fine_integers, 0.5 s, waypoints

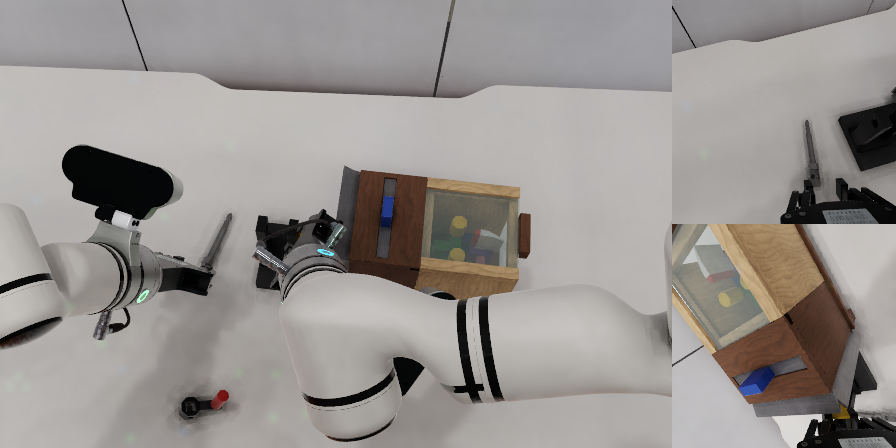R 410 99 117, 61 17 -77, -72 54 -44, 19. L 401 224 57, 43 -14 -89, -31 -95 1, 29. Camera 94 51 776, 46 2 -89, 4 -100 0
41005,9949,11675,-12428,21334,-2176,1911,40106,22369,5651,29452,-4571,7008,2873

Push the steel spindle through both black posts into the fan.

41916,9827,11219,-12441,21378,-2188,701,40348,22330,4820,29557,-4235,7070,2897
